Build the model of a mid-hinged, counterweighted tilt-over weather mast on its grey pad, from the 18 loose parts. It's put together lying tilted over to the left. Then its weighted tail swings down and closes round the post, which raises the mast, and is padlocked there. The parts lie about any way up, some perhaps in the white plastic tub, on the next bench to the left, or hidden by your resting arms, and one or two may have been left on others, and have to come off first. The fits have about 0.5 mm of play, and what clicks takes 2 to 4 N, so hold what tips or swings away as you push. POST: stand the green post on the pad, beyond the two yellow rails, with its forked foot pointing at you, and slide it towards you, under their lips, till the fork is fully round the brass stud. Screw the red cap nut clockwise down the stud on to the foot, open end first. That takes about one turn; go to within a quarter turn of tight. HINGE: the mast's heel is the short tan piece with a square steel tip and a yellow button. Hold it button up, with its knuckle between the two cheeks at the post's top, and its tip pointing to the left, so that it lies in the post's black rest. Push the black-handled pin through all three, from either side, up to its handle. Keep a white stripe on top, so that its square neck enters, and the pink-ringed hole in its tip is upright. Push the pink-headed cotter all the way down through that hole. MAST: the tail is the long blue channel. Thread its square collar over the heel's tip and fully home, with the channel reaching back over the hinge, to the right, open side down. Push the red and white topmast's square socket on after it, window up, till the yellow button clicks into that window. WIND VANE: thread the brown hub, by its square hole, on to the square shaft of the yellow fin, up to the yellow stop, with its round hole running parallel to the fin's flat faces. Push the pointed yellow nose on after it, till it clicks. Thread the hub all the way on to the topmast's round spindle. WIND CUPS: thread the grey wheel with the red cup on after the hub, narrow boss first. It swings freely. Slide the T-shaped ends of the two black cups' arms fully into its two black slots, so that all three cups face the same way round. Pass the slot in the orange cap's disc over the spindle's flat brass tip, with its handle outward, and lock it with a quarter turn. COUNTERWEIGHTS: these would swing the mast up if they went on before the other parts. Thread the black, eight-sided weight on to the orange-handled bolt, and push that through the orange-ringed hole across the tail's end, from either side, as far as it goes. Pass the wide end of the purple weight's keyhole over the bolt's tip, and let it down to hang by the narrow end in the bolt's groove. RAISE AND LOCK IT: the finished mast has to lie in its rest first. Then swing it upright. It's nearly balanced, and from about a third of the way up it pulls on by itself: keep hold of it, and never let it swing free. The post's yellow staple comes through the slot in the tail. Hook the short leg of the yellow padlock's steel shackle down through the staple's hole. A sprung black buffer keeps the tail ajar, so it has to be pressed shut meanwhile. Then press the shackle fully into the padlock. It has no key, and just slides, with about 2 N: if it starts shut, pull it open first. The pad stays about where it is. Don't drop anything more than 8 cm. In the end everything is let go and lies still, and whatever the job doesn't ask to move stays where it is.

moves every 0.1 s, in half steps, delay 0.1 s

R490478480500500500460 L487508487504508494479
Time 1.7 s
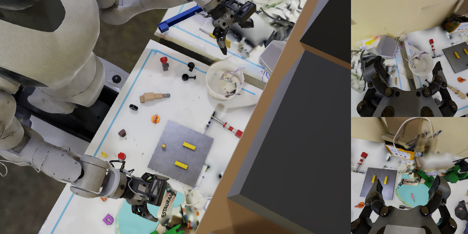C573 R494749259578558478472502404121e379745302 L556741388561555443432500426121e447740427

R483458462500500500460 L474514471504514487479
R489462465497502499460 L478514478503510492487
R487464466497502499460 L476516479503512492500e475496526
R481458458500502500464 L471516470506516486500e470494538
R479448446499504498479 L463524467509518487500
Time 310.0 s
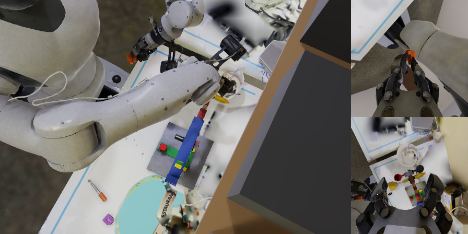C573 R535726352533583544569510428099e451646286 L465747381429568481449431448006e492684467

L520494517513470521494
L520496517514470520494
L522498516514470520494
L522498513513470521494
L524500512513470521494
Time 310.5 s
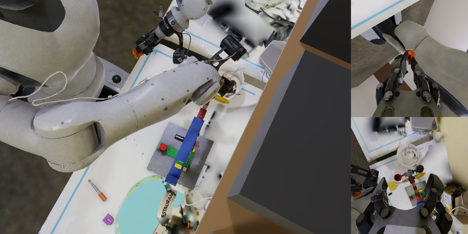C573 R535726352533583544569510428099e451646286 L469745385424557468479432430006e488681472

L526502512514470520494
L530502510514470520494
L531500509513470521494
L534500505513470521494
L536502504513470521494
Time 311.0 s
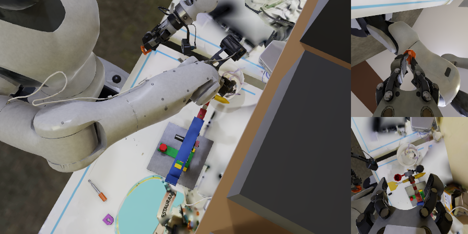C573 R535726352533583544569510428099e451646286 L476745387425547454512440421006e485679474

L541502502513470521494
L545502500513470521494
L549502495511472521494
L552502492511472521494
L558502486509472522494
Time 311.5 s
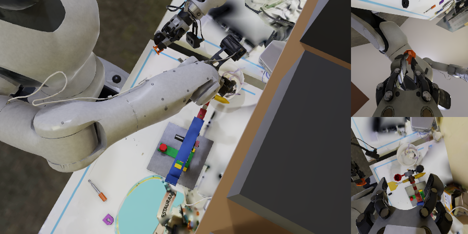C573 R535726352533583544569510428099e451646286 L488745387431538439544455422006e485680474

L563502484509472522494
L567502477508474521494
L570500474507476519494
L555498476505482513494
L556498474504484512494
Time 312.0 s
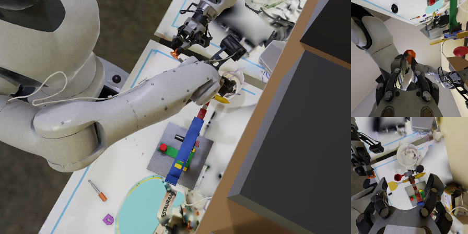C573 R535726352533583544569510428099e451646286 L503746383440531426568472433006e489685470

L565498469503484514494
L572498466502482513494
L546496477501488506494
L545496477501490506494
L562498471502486513494e528508463
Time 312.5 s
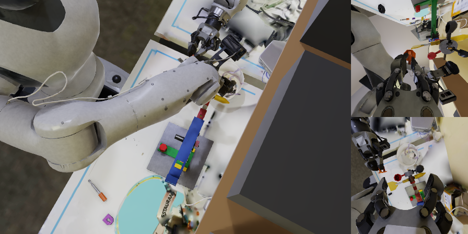C573 R535726352533583544569510428099e451646286 L517746377447527420579483442006e493689464

L571496464500484513494e533508454
L545498477502490508494
L543498478502490508494
L551500476503488510494
L549496473500488509494
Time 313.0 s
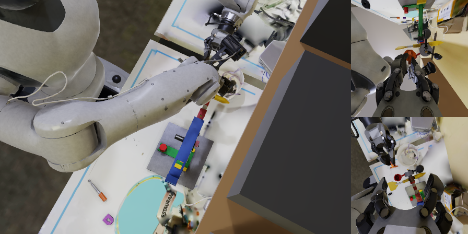C573 R535726352533583544569510428099e451646286 L530747371454524415587493451006e498692456

L540494477499490507494
L534496483500492504494e518490473
L520496481e516486478
L508498480503498501494
L504496478
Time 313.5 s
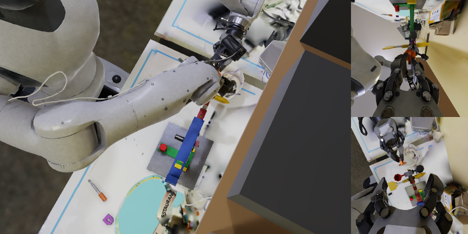C573 R535726352533583544569510428099e451646286 L538747366459522412591498458006e502692449

L502494481499498503494
L502494481
L503496483e512486487
L502496481499500503494e512484485
L501498488
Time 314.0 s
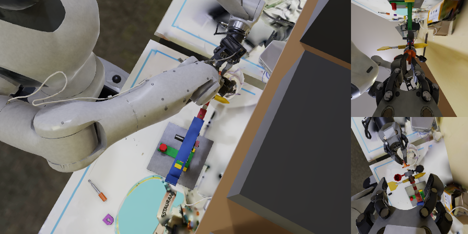C573 R535726352533583544569510428099e451646286 L538747362460522411591500459006e503692447

L502496495
L503496496
L503496496
L501496497
L501496497
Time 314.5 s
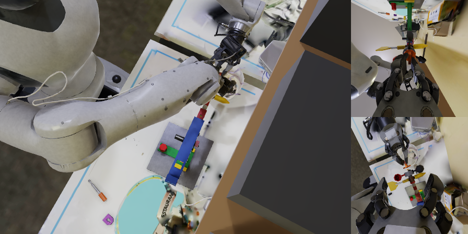C573 R535726352533583544569510428099e451646286 L538747361460522411591501459006e504691446

L501496497
hold
hold
hold
L496498497
L493496495
L496496497
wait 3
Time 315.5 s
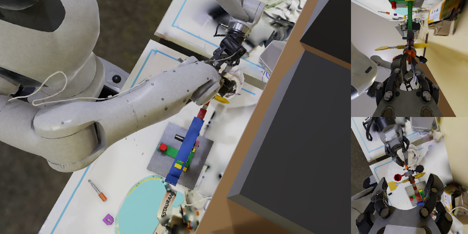C573 R535726352533583544569510428099e451646286 L538746360460522411591501459006e504690447

L499500498
L497500495
L496500493
L496500493
L498500496e506488495
Le506488495
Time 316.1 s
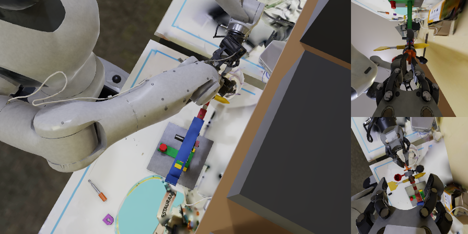C573 R535726352533583544569510428099e451646286 L537746359460522411591500459006e504690447

hold
hold
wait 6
L498500496
L497500495
L496500493
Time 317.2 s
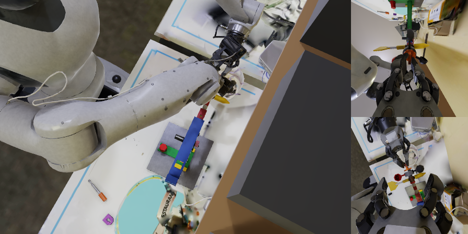C573 R535726352533583544569510428099e451646286 L537746358460522411591501459006e505689446

L495500491
L495500494e506488495
L496498497e506488495
hold
hold
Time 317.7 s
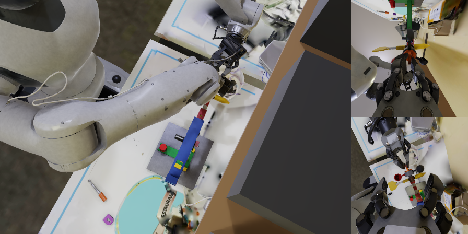C573 R535726352533583544569510428099e451646286 L537746357460522411591500459006e505688446

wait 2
L498500501493500486494
L499500503486498473494
L497502504486498471494
L497502504486498469494
L496500502486498469494
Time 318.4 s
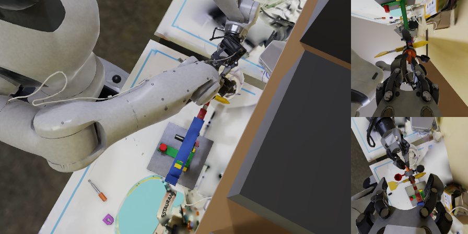C573 R535726352533583544569510428099e451646286 L537746357465521409590479461006e504687449

L496502502485498470494
L496502502485498470494
L495502503487498471494
L495502503487498471494
L496502502485498470494
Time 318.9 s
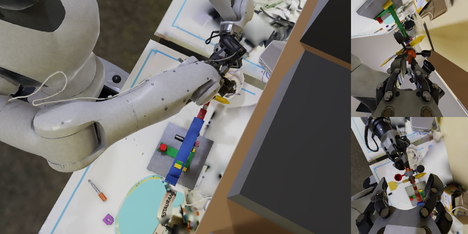C573 R535726352533583544569510428099e451646286 L536746357473517405579448468006e502688453

L497504504485498470494
L497504504487498471494
L496504502486498469494
L496502502486500469494
L496504502487500471494
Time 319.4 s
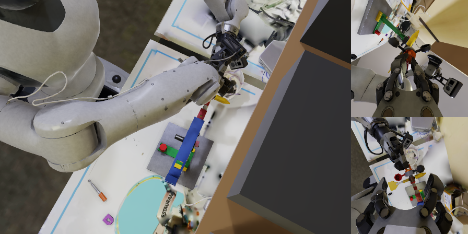C573 R535726352533583544569510428099e451646286 L536746358479511403560423478006e500690454

L498504501485498470494e488522506
L498504501485498470494e487526505
L499504503485496470494
L499504503486498469494
L499506503487498471494
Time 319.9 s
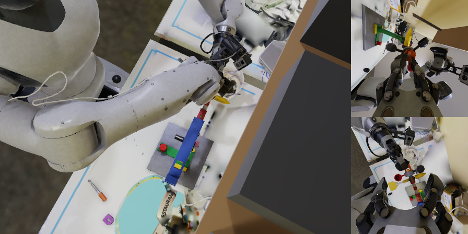C573 R535726352533583544569510428099e451646286 L535746358482503402535407491006e498694455

L500506500486498469494
L500506500486498469494
L500506500486498471494
L501506502485498470494
L501506502494498483494
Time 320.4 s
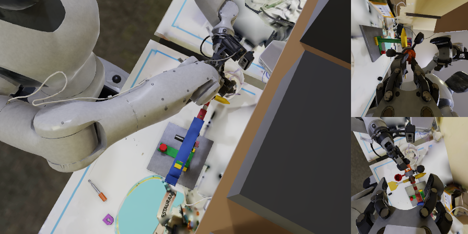C573 R535726352533583544569510428099e451646286 L535747358483494402506400505006e498698453

L501504502e493510504
Le493508504
hold
hold
hold
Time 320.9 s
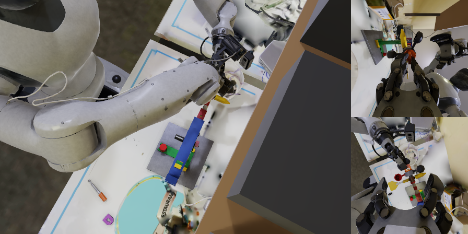C573 R535726352533583544569510428099e451646286 L535747358484493402502400507006e497700452

L500502500500500500514
L500500500500500500513
L500500500500500500510
hold
hold
hold
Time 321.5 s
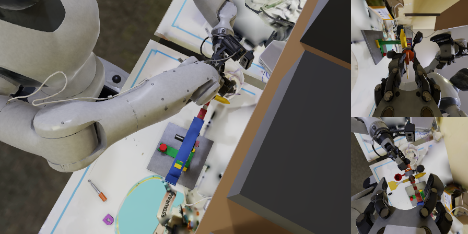C573 R535726352533583544569510428099e450646286 L535747358484493402502400507018e497700453

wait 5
R478508482496508502460 L505502522
R456514462491516505460 L508504547
R460510466493514504460 L513504543
R460508466493514504464 L505504531502500495531
R450514458492518506476 L495504530503502492531
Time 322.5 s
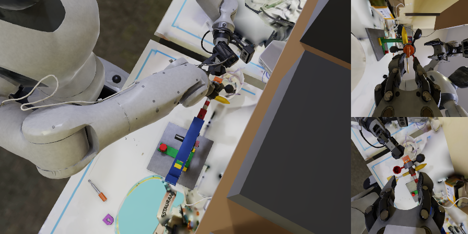C573 R528729347535586536561508421049e447642282 L536748365483494402501400506024e495700455

R444514452492520506490 L494508537506502490519e482500522
R463508467495512503500 L494506523504502494500e484506517
R464508469495512503500 L488502506504502489500
R454514458491520505500 L475508499507504483500
R444518452492520506500 L469508500508506480500
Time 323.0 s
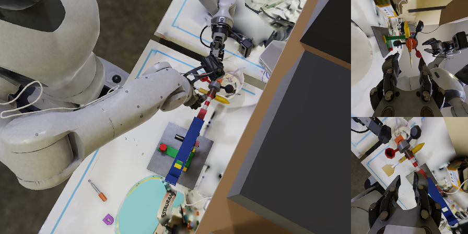C573 R517733337536590525548505413032e442637277 L533750370481500402492400501048e493699458

R462510470496512504500 L479504499504504487500
R464512469496514504500 L479502499505504488500
R455516460493520504500 L474506497509506482500e485492523
R444522452494520505500 L470506497510506479500e481492525
R462512470497512504500 L481500498504502487500
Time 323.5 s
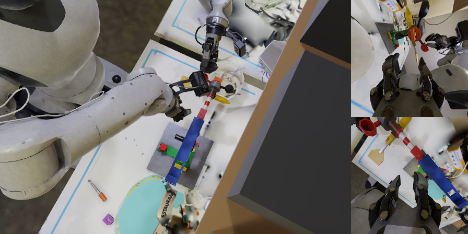C573 R506737328535593514533501406032e437635273 L527752370477511403476403495048e491695463

R464514469497514504500 L478502500505504488500
R457520459496520504500 L474506497507506483500
R445526454496522506500 L468508498506508481500
R465516471497514504500 L478504500503504487500
R465516471497514504500 L477506498503504487500e485502514
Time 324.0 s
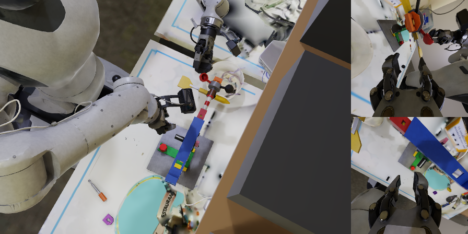C573 R495742318533594505519499402032e432635267 L521754369475520405462408490048e489693467

R457522459497520504500e480514470 L472510498504506482500e483502515
R445528454498522505500e477516464 L469508496503508480500
R461522472500514504500 L479504497503504487500
R463522472500514504500 L479504497502504486500
R456528462500520504500 L472510498502508481500
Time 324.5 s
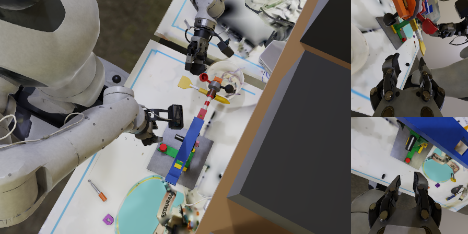C573 R486747310531595498504497400032e428637262 L514757369474527407448415489048e486692470

R446534456501522506500e478506480 L467510497502510481500
R463524472503514505500e487492497 L476506497501506488500
R467522470502514504500 L479506497500504487500
R460526460501520502500 L474510497499508480500
R448536455503524505500 L466510495499510480500
